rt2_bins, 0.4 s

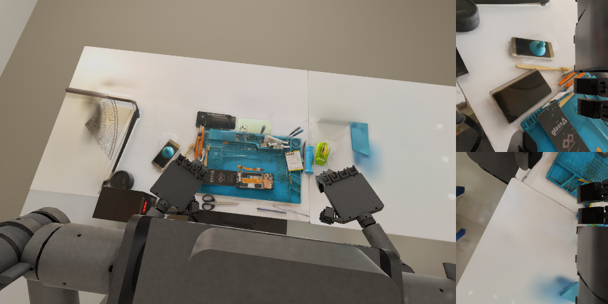R 212 -298 174, -17 -19 -97, -94 33 10, 71, tips -106 -35 153, -138 -107 148, -121 -131 147, -52 -80 41, -35 -101 40. L 209 220 151, 7 26 -96, 96 23 13, 76, tips -107 43 150, -142 125 146, -117 143 148, -47 84 40, -29 104 40. Camera 87 50 1035, 29 4 -96, 14 -99 0

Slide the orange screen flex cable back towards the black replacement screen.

1 128 128 128 128 128 128 145 128 128 128 128 128 128 128 128 128 128 128 128 128 128 128 128 128 128 128 128 128 141 128 128 128 128 128 128 128 128 128 128 128 128 128 128 128
